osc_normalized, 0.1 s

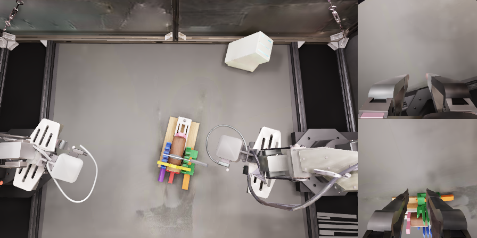R -1 -190 163, 3 12 -99, -96 27 0, 25. L 14 280 173, -5 -13 -99, -95 31 1, 26. Camera -3 0 769, 18 -2 -98, 0 -100 2

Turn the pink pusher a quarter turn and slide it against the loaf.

[0.000, 0.002, -0.003, 0.000, 0.000, 0.000, 0.24, 0.000, 0.000, 0.000, 0.000, 0.000, 0.000, 0.20]
